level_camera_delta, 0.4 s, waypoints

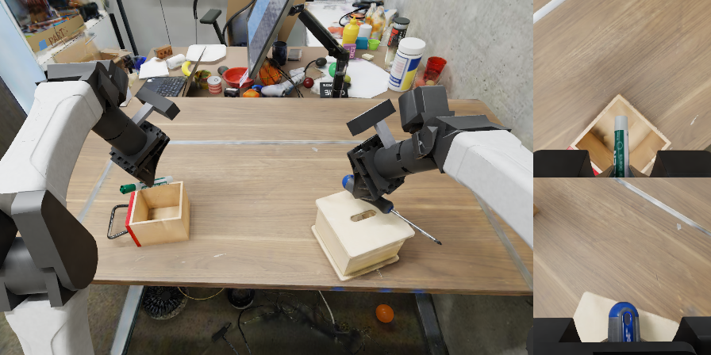R 191 471 406, -42 76 49, 77 1 64, 30. L -259 467 435, 23 93 29, 78 0 -62, 14. Camera 631, -1 73 69, 100 1 0

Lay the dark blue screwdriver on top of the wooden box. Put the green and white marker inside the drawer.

R497484492505509501470 L496489491501498500486
